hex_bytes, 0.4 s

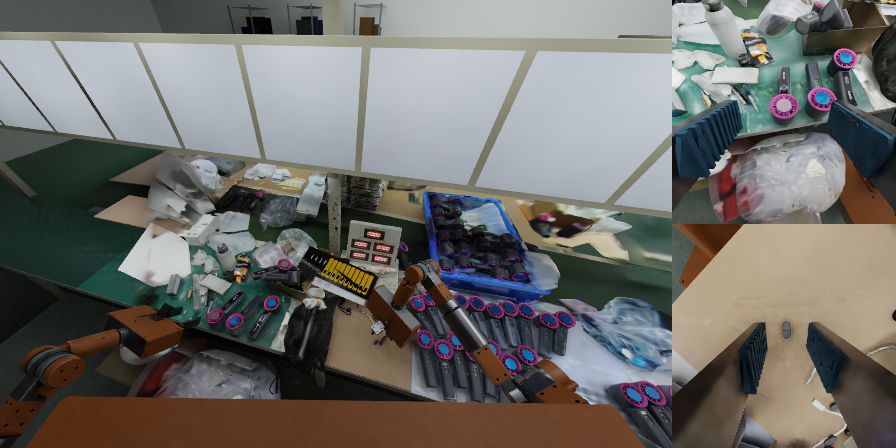R 142 772 320, -21 97 -14, -55 0 84, 32. L -455 668 334, 30 71 64, 90 1 -43, 69. Base. Camera 821, 0 66 75, 100 0 0

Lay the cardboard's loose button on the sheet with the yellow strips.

7DA82695F7EA80080CA1980080080080080080039B800800800
